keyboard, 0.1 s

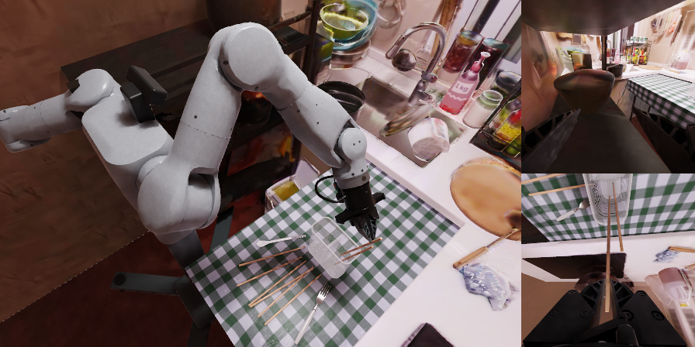R 275 662 310, 36 70 -61, 85 2 52, 5. L -338 756 917, 92 26 29, 30 0 -96, 82. Camera 966, 0 79 61, 100 0 0

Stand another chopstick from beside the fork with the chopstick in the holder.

R> f4 w5 k1 q1 x5
